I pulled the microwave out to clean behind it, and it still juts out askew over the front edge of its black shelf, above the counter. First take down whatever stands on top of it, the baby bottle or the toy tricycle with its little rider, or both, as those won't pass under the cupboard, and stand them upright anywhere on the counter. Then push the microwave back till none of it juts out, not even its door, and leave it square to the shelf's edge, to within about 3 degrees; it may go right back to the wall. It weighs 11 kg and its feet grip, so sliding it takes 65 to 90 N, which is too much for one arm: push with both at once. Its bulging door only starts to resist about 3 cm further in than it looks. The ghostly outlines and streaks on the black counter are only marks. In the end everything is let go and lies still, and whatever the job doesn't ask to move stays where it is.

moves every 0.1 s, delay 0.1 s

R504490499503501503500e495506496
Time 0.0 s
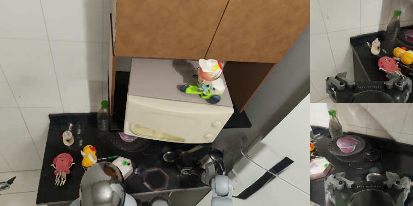C548 R593795403459558570587500550102e609761261 L366793367521557580597499476102e391762228

R516462495511505513500e483521488
R535427485524509523500e465541480
R555402465536512529500e449559479
R567395435545513531500e437570486
R571407405550514529500e431573498
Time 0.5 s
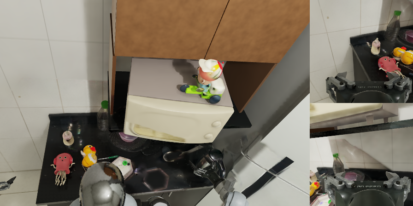C548 R610756389455500589588517545102e594778255 L366793367521557580597499476102e391762228

R565435389548514523500e433566508
R548465396540512516500e445552515
R528488430526509509500e465532513
R512499470511505504500e485513506
R503500493
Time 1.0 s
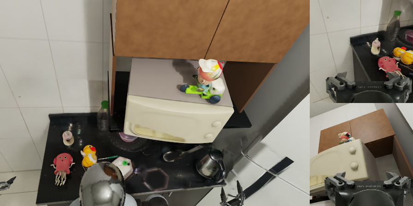C548 R631737349477440577590517540102e572802258 L366793367521557580597499476102e391762228

hold
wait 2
R506482508508498499500
R511465517516496499500
R513453526522495500500
R515448527524495501500
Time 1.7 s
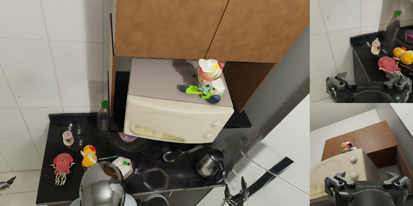C548 R635725354475426563589509545102e580806269 L366793367521557580597499476102e391762228

R513445529523495502500
R513445529522495503500
R511445529520495505500
R510444530519495506500
R507444529516495506500
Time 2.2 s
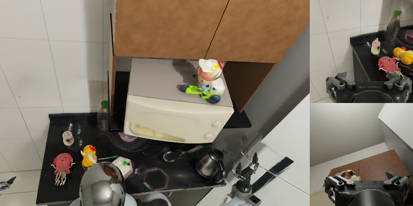C548 R641696369479406528585497553102e597810299 L366793367521557580597499476102e391762228

R507444530514495507500
R505444530512496507500
R502444531510495506500
R500443531507495505500
R499443532505495505500
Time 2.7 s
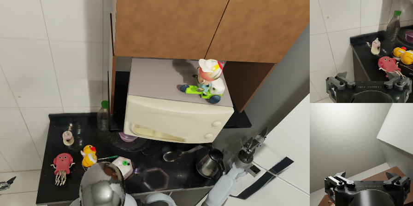C548 R644667384491401508581497558102e611799323 L366793367521557580597499476102e391762228

R495443531503494502500
R492443531501494500500
R490444530499495497500
R486446530498495494500
R485453525496497491500
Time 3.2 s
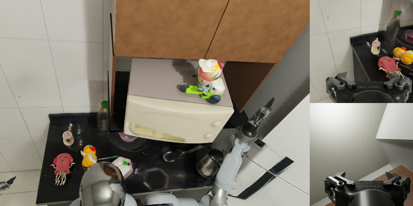C548 R639639398490401504574495567102e623776334 L366793367521557580597499476102e391762228

R484459522495498489500
R487468517495498490500
R487475515494499490500
R490483511495500492500
R492486509495501493500
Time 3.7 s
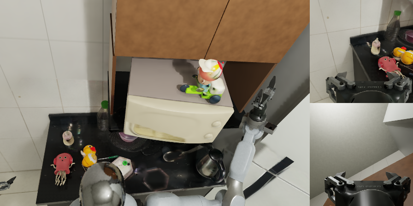C548 R632624404474404510570488570102e631751331 L366793367521557580597499476102e391762228

R489485510493501491500
R484483512491502488500
R478479512486503485500
R477476509483504484500
R478476499482506485500
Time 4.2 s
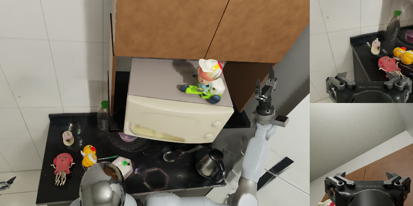C548 R622614409453417528568486572102e631725318 L366793367521557580597499476102e391762228

R480481497480508486500
R482485491481510488500
R482487488481512489500
R481493483481512490500
R480496479481513490500
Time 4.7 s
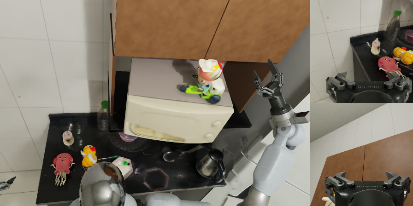C548 R612607406445446563578494563102e624710302 L366793367521557580597499476102e391762228

R480504474483512489500
R479510471484511487500e464469452
R478522472485508487500e462472453
R477531473485508487500
R477540481483506492500
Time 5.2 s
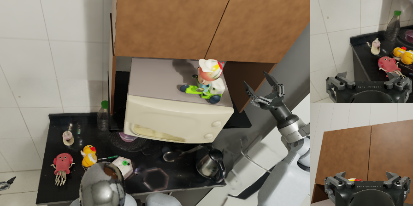C548 R603614393448476582585492551102e611698281 L366793367521557580597499476102e391762228

R473540484483505496500e456483460
R477535492485506499500e445475464
R485530498486508501500
R493519501492504502500
R498509502497501501500
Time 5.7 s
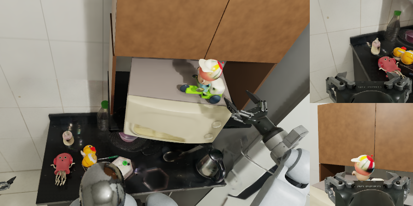C548 R592629386456500590590500544102e592690265 L366793367521557580597499476102e391762228

R502504502e495496500
R501501501e495496500
R501502501
hold
hold
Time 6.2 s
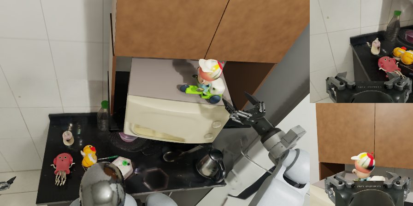C548 R592630387456500590590501544102e588688264 L366793367521557580597499476102e391762228

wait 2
R497501508
R493502515
R486505528e484481508
R482505536e480475512
R484509540498502499500
R485508537
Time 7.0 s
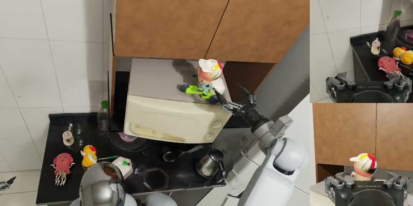C548 R586632400457500590590501543102e584682268 L366793367521557580597499476102e391762228

R484504530
R486502526e489483515
R487501524e487483515
R489503525
R490502523
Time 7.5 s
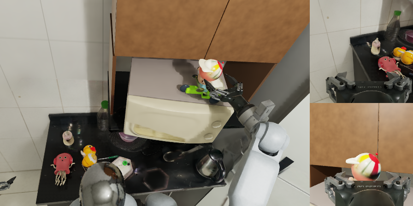C548 R580632412457500590590501543102e580675274 L366793367521557580597499476102e391762228

R488500521
R493500512500499499461
R496501505500499499461
R499498500500500500471
R499498500500500500481
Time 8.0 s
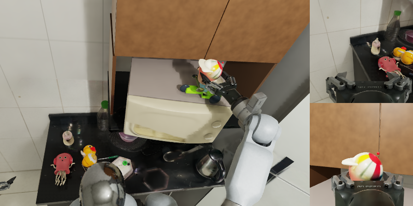C548 R577633419457501590590500543083e580673278 L366793367521557580597499476102e391762228

R499498500500500500481
R498498500500500500481
R499498499
R499498499
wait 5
R503489490
R506477480
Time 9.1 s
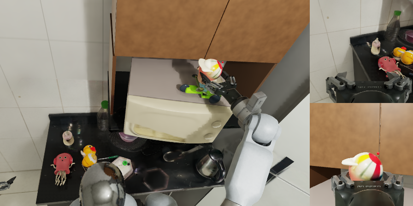C548 R576632418457502590590501543083e579673277 L366793367521557580597499476102e391762228

R514472461501499499490
R520474448
R526481439502500501490
R526490436502499501490
R526503436e497518474
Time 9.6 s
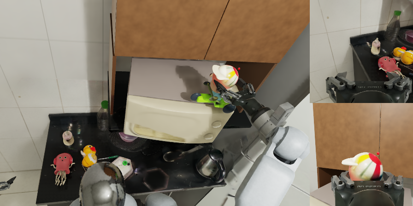C548 R584623395454502589589500546083e579677271 L366793367521557580597499476102e391762228

R525512437e495520472
R520530444
R514543451500500501490
R508558465
R504563475
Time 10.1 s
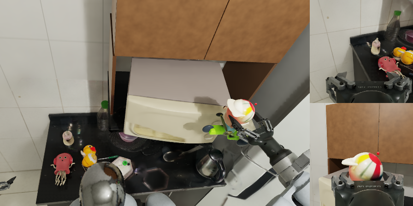C548 R594636367454501589589500546083e578691255 L366793367521557580597499476102e391762228

R499569485
R496571491
R494572498e500550477
R493571501500498501490e502551481
R491570504
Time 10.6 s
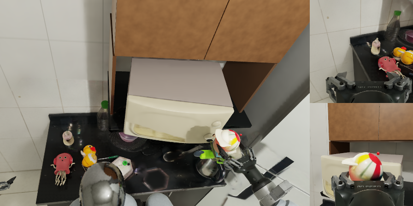C548 R595669361455501589589500545083e576714241 L366793367521557580597499476102e391762228

R491571507
R490570509
R490570510e500548493
R490569511e503551496
R489566512
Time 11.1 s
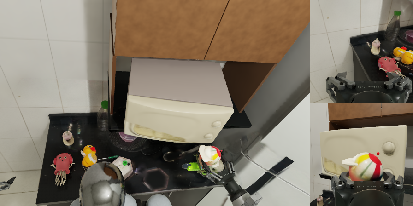C548 R592705365454501589589500546083e575736235 L366793367521557580597499476102e391762228

R489566514500497501490
R489567515
R489566517e499534503
R489565518e500532504
R489562520
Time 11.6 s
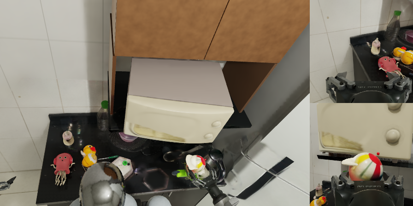C548 R588743373453502588588499547083e575755236 L366793367521557580597499476102e391762228

R489561522
R489560523500500502490
R489558524e512512507
R488557527501501502490e519510510
R490559530
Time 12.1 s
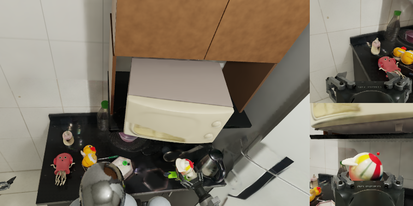C548 R585774385455501589589499545083e579766240 L366793367521557580597499476102e391762228

R489558532500501502490
R490557534500502501490
R489556533500503501490e521526522
R490555533500503501490e520526524
R490549525
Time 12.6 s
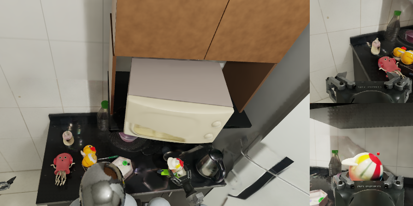C548 R581801400460501591591499540083e587777248 L366793367521557580597499476102e391762228

R493541519500501501490
R495536513
R495533509
R497525506
R498519503
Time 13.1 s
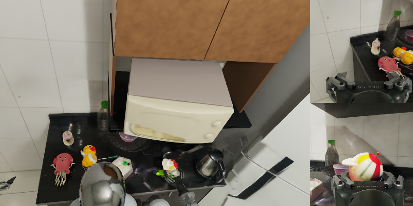C548 R579822407461501592592501539083e590788256 L366793367521557580597499476102e391762228

R498509502
R497502501e505498502
R497502500e505497501
R497502499
R497502499
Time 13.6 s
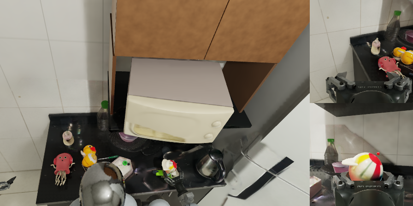C548 R579824408461501592592500539083e590790258 L366793367521557580597499476102e391762228

R497502499
R497502499
R497502500
R498502500
R499502499
R499502499
R499502500500500500519 L516494501501503499500
R499502500500500500519 L531487502501506497500
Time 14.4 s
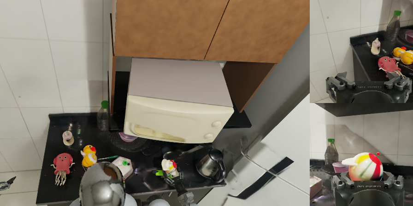C548 R578824408461501592592500539085e590789258 L368793367522556580597498475102e391761228

R500500500500500500516 L548481504502511495500e495479498
R502496501501500500505 L557478505502513495500e491472500
R502496501 L561480504501515495500
R501498501 L563478504502517495500
R505496489 L563478504502517494500e480481513
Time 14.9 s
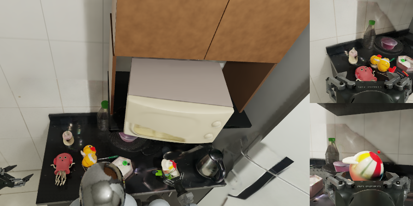C548 R578825407461501592592500539101e590788257 L396782371546550574587490453102e386754231

R509494477 L564477504502517494500e476477517
R512487467500500500500 L562481503500517495495
R512478462501498500500 L563479502501518494495
R510466465502497500500 L563478502500517494495
R507459470503497501500 L562478501500517494500e467489540
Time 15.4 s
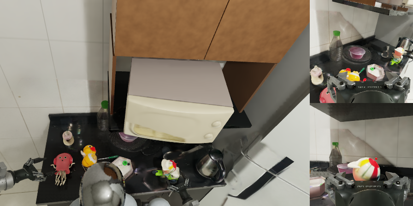C548 R584815392458499591591501542101e588778249 L428770374571541556567482428097e372749244

R501451478503496501500 L562478500500516495500e468487545
R499449484503496500500 L561479499499515495500
R497446490504496500500 L562478497499515496500
R496446494503496500500 L561477497499514496500
R495445496503495500500 L561475496499512496500
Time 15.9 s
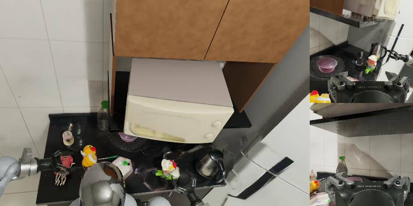C548 R585789385453492588588501547101e587765243 L460758375588534534544475414096e356745270

R495445497504495500500 L560475495498511496500
R496446498504495500495e508475499 L559474494499509496500
R497446498504495500495e509473500 L558474494499508496500
R497447497504494500494 L559472493500507496500
R498446496504494500500 L558471494500505496500
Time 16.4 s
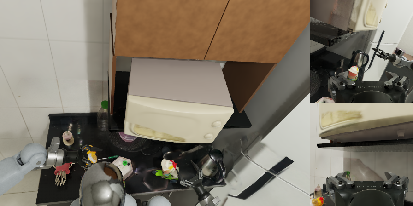C548 R584760383446484583584499555096e590755243 L491744374594527520528469409096e351740306

R500446495505494500500 L557470494500503496500
R501447494506493501500 L557469495501502495500
R504447494507492501500e518489510 L557468497502502494500
R505447495507491501500e523489513 L556468499502501493500e533469559
R504453499507490501500 L555468504502499492500e538470554
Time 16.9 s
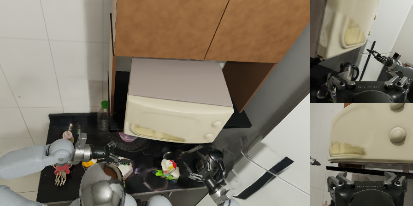C548 R585732380436474572575495566094e597751247 L521727374597516517521468408096e361731340

R503457502507491502500 L555472508503499492500
R501467508505493502500 L548476511502500492500
R500476512504495501500 L540480515502500493500
R499483514503497500500 L530486516501500494500
R499488515 L522491514501500495500
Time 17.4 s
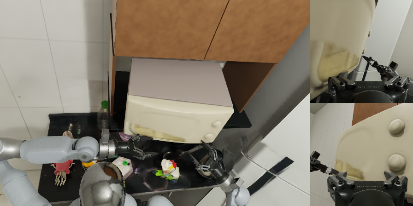C548 R585717384429466562568491573094e607751255 L544716379598502518518470406096e377723361

R500493509 L511496509
R500498503 L503499503
hold
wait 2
R501500503 L500500506500499500500
R502499506499501501500 L499498512500498499500
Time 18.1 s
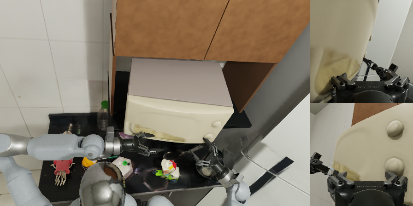C548 R585715387429466561567491573094e610751259 L547715382598500518518470406096e381723365

R503499508 L498496516500497499500
R501498506 L498496515499497499500
R501497505500500501500 L497495520500496499500
R502497506 L496494526500495499500
R502497507500501501500 L495494527500494499500
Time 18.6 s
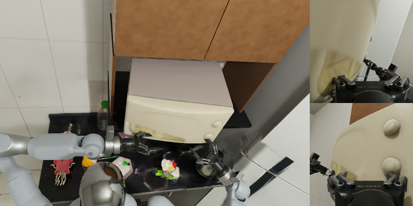C548 R585715389429466562568492573094e611750260 L547714383598500518517470406096e381723365

R503498509 L494493532500493498500
R503499510499502502500 L493489543500491497500
R503500511499502502500 L494491538500492498500
R504501511499503502500 L492490542500490498500
R504501511499503501500 L492490539500491498500
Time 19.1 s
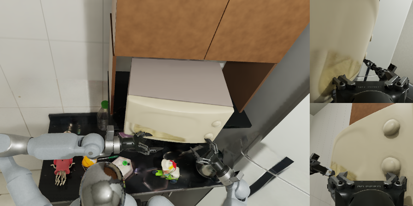C548 R586715390429465562568492573093e612750260 L547715381599500517516470406095e381723365

R503501510 L491485552500488497500
R504500512 L493487541500491497500
R504501513499501501500 L493486543500490497500
R504501514 L494487540500490497500
R504501512 L494487538500490498500
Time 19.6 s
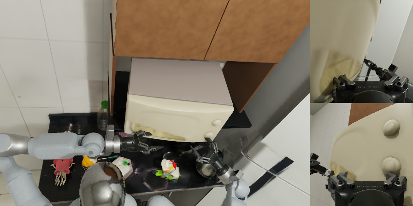C548 R586715391430465562568492572093e612750261 L546714384598500519518470406094e381723365

R504499517499500501500e511500513 L493487539501490497500
R504499517e511500513 L493487536501491497500
R503498519e512500515 L493484546501489496500
R501498518498499501500 L495487538501491497500
R502496530e520498523 L494482549501488496500
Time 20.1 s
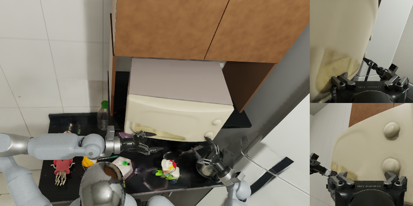C548 R588715390430465562568492572094e611751260 L547714384598500520519470407095e382723365

R500500500500500500500 L500500500500500500500
R500500500
R500501495 L497497506
R501500496 L498500497
L499500498
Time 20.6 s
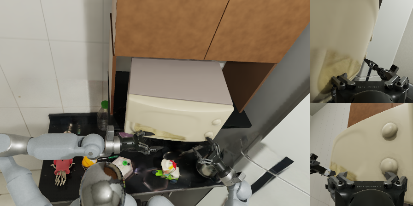C548 R589715389430465563569492572094e612750260 L546714384598500520519470407095e381723365

hold
hold
R500500502 L498499506500498500500
R500500505 L497497512
R502499507 L496495515500498499500
R502498506 L497495512
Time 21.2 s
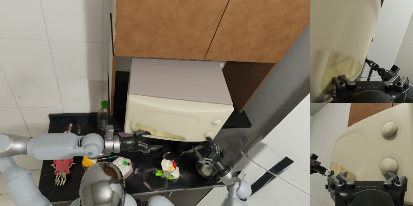C548 R588715391430465562568492573094e612750261 L546714385598500521520470407095e381723365

R503497506 L496495517500496499500
R503497506 L495494523501495498500
R503497505 L495494524501495498500
R503497507 L494493528500494498500
R503498509 L493492533500493498500
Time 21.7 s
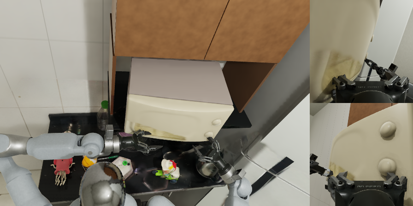C548 R589715392429466562568492573093e614750263 L545714385598500520519471406095e381723365

R504499509 L493492536500492498500
R504500509 L492492538500491498500
R504500509 L491491539500491497500
R504500509 L491491536500491497500
R504500511 L491490538500490497500
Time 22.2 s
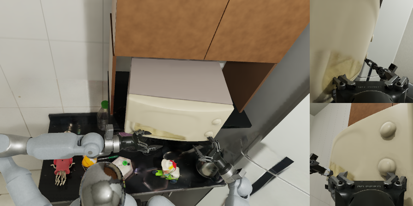C548 R589714392429465561567491573092e615750264 L545714385598499520519470406094e381723365

R504500513 L492491536500491498500
R505501514 L491490538500490498500
R505501515498501501500 L492490536500490498500
R505500514 L493490534500491498500
R506500515 L494490533501492498500
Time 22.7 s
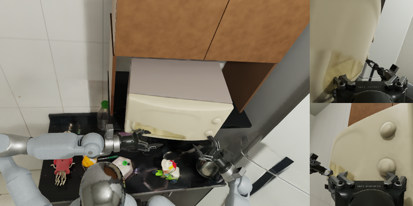C548 R589714394428465560566491574092e616750266 L545714387597500523522470407091e381723365

R506501515499501501500e508504511 L494490533501492498500
R506501516e508504512 L494490533500492498500
R506501515 L494490532500492497500
R506501515499501501500 L494490532500492497500
R506501517e508499511 L494489535501492497500
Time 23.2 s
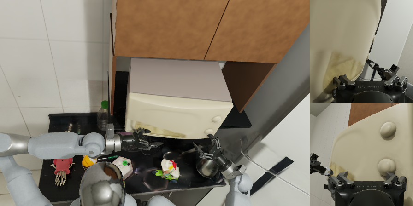C548 R589714395427465559565491575092e618751268 L546714389597499525523470407092e382722365

R506501517 L495490533501492498500
R507500519498502501500e508500512 L494489537501492498500
R506500521e510500515 L495487540501491498500
R504499519499500501500e510499515 L496490535500492498500
R503499520 L495483553501488497500
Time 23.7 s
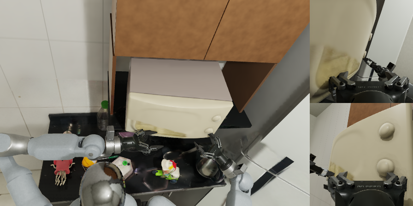C548 R591714395427465559565491576093e618751269 L546714388597500525523470407095e382722365

R506496534e518498527 L497487535501492498500
R501498522 L497481555501488497500e506497503
R503495536498499501500e519499529 L497487537500492498500
R499497523 L498479556500488497500e507496504
R500494537498498500500e521499533 L498485537501492498500
